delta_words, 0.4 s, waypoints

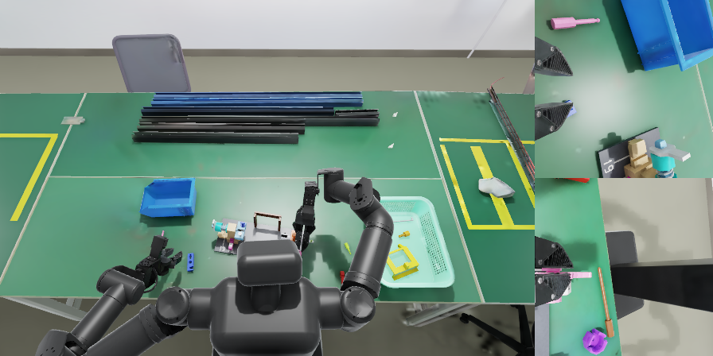R 121 1237 457, -12 71 -70, -98 0 18, 7. L -385 1274 449, 19 78 60, 94 4 -34, 33. Camera 1384, 0 84 54, 100 1 0

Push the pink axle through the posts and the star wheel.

R tipaway 0 close 7 L left 106 down 61 away 41 tipaway 5 ccw 19 tipright 3 open 1
